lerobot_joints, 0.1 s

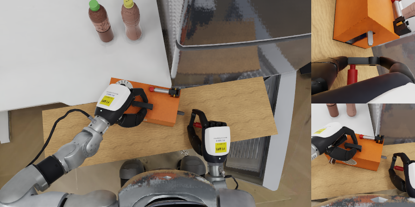R joints 45 -19 17 -6 -65 -6 -53, 229 -114 73, 69 47 -55, 68 -19 71, 58, tips -18 86 194, -20 158 200, -18 100 111, -38 101 108, -57 106 101. L joints -19 81 -61 -30 -9 5 22, 274 47 133, -1 -78 -63, 97 -16 19, 15, tips 10 106 187, 12 137 193, 12 102 112, 31 108 109, 50 113 101. Camera 117 22 891, 21 -1 -98, -5 -100 0
{"right_j1.pos": 45.1, "right_j2.pos": -18.5, "right_j3.pos": 17.5, "right_j4.pos": -6.3, "right_j5.pos": -65.3, "right_j6.pos": -5.9, "right_j7.pos": -53.3, "right_grip.pos": 56, "right_thumb_x.pos": -18.1, "right_thumb_y.pos": 85.9, "right_thumb_z.pos": 193.7, "right_index_x.pos": -20.1, "right_index_y.pos": 157.9, "right_index_z.pos": 200.1, "right_middle_x.pos": -18.2, "right_middle_y.pos": 100.4, "right_middle_z.pos": 110.6, "right_ring_x.pos": -37.6, "right_ring_y.pos": 101.2, "right_ring_z.pos": 107.5, "right_little_x.pos": -56.7, "right_little_y.pos": 105.7, "right_little_z.pos": 101.2, "left_j1.pos": -19.2, "left_j2.pos": 81.2, "left_j3.pos": -61.0, "left_j4.pos": -30.2, "left_j5.pos": -8.9, "left_j6.pos": 4.6, "left_j7.pos": 22.2, "left_grip.pos": 15, "left_thumb_x.pos": 9.6, "left_thumb_y.pos": 106.0, "left_thumb_z.pos": 186.7, "left_index_x.pos": 11.6, "left_index_y.pos": 137.3, "left_index_z.pos": 192.5, "left_middle_x.pos": 12.4, "left_middle_y.pos": 102.3, "left_middle_z.pos": 112.4, "left_ring_x.pos": 31.4, "left_ring_y.pos": 108.0, "left_ring_z.pos": 109.3, "left_little_x.pos": 49.5, "left_little_y.pos": 113.3, "left_little_z.pos": 101.3}

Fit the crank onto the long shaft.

{"right_j1.pos": 45.3, "right_j2.pos": -17.1, "right_j3.pos": 19.4, "right_j4.pos": -6.0, "right_j5.pos": -68.0, "right_j6.pos": -4.6, "right_j7.pos": -54.4, "right_grip.pos": 13, "right_thumb_x.pos": -18.0, "right_thumb_y.pos": 85.7, "right_thumb_z.pos": 193.8, "right_index_x.pos": -20.1, "right_index_y.pos": 157.9, "right_index_z.pos": 200.1, "right_middle_x.pos": -18.3, "right_middle_y.pos": 100.3, "right_middle_z.pos": 110.8, "right_ring_x.pos": -37.6, "right_ring_y.pos": 101.3, "right_ring_z.pos": 107.4, "right_little_x.pos": -56.8, "right_little_y.pos": 105.6, "right_little_z.pos": 101.4, "left_j1.pos": -19.2, "left_j2.pos": 81.2, "left_j3.pos": -61.2, "left_j4.pos": -30.4, "left_j5.pos": -9.0, "left_j6.pos": 5.5, "left_j7.pos": 21.7, "left_grip.pos": 0, "left_thumb_x.pos": 9.8, "left_thumb_y.pos": 105.3, "left_thumb_z.pos": 187.1, "left_index_x.pos": 11.5, "left_index_y.pos": 136.7, "left_index_z.pos": 192.3, "left_middle_x.pos": 12.3, "left_middle_y.pos": 102.3, "left_middle_z.pos": 112.3, "left_ring_x.pos": 31.4, "left_ring_y.pos": 108.0, "left_ring_z.pos": 109.2, "left_little_x.pos": 49.5, "left_little_y.pos": 113.3, "left_little_z.pos": 101.2}
